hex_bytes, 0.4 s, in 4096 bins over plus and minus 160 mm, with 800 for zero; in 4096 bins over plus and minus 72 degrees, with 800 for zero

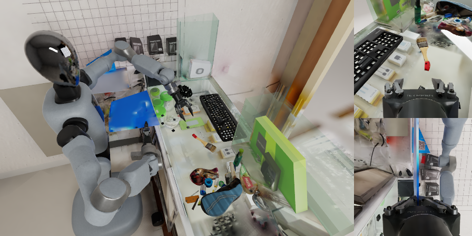R -177 850 821, -17 1 99, -1 -100 1, 4. L 77 903 918, 49 70 -52, -73 1 -68, 67. Camera 983, 0 70 71, 100 0 0

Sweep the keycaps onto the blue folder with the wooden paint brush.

81C60E3FB7FB800802FFFA87969C338478647B285E
